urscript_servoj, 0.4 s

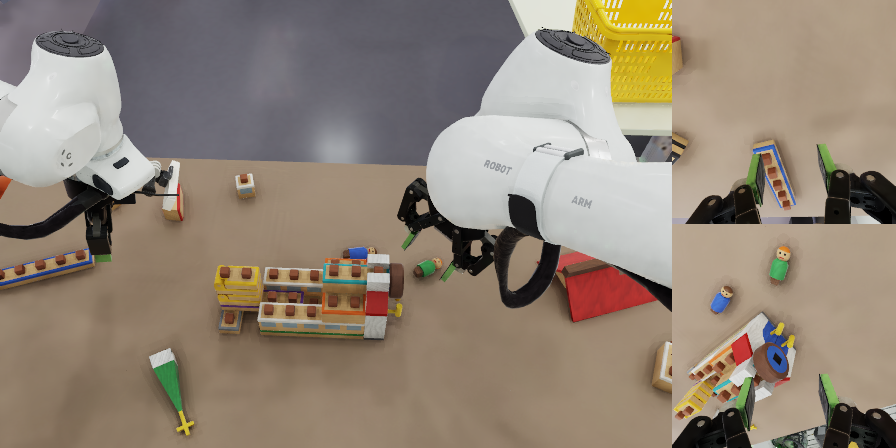R joints 0 -8 25 -130 20 128 51, 453 -139 160, 0 25 -97, -60 -77 -20, 62. L joints -9 4 -1 -125 12 122 58, 513 353 87, -7 19 -98, -96 -28 2, 52. Camera 12 -32 778, 62 3 -78, 4 -100 0
servoj([0.0076, -0.1417, 0.4290, -2.2737, 0.3575, 2.2368, 0.8954]) # right
rq_move(73) # right
servoj([-0.1639, 0.0637, -0.0156, -2.1734, 0.2050, 2.1319, 1.0074]) # left
rq_move(103) # left

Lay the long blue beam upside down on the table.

servoj([0.0150, -0.1100, 0.4613, -2.1984, 0.1910, 2.1562, 0.9101]) # right
rq_move(72) # right
servoj([-0.1399, 0.1031, 0.0135, -2.1446, 0.2448, 2.1336, 0.9910]) # left
rq_move(104) # left
